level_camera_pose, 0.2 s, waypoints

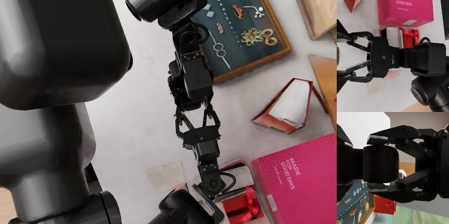R 57 1011 223, -22 12 97, 98 -2 22, 49. L 59 949 206, 13 83 -55, -98 1 -22, 49. Camera 1190, 0 98 19, 100 0 0
R514753306478512597598498522049 L515737301513583445402501478049

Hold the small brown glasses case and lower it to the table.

R514753306478512597598498522004 L515739301513585449402502478047
